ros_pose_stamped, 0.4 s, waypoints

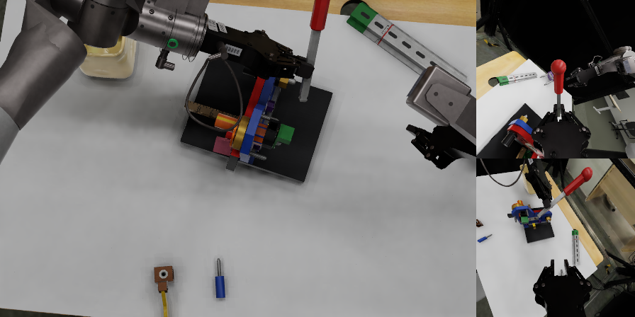R 405 -213 194, 40 43 -81, 86 -48 17, 25. L 456 -58 204, -9 -94 -34, -67 -19 72, 8. Camera 149 -7 1087, 20 2 -98, 10 -99 0
right_pose: {position: {x: 0.4051, y: -0.2130, z: 0.1944}, orientation: {x: -0.807, y: -0.503, z: -0.298, w: 0.081}}
right_gripper: {position: 0.0245}
left_pose: {position: {x: 0.4558, y: -0.0579, z: 0.2044}, orientation: {x: 0.753, y: -0.320, z: 0.172, w: 0.549}}
left_gripper: {position: 0.0080}

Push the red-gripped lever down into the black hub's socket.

right_pose: {position: {x: 0.4100, y: -0.1793, z: 0.2234}, orientation: {x: -0.691, y: -0.665, z: -0.282, w: -0.019}}
right_gripper: {position: 0.0247}
left_pose: {position: {x: 0.4560, y: -0.0577, z: 0.2045}, orientation: {x: 0.753, y: -0.320, z: 0.171, w: 0.549}}
left_gripper: {position: 0.0000}
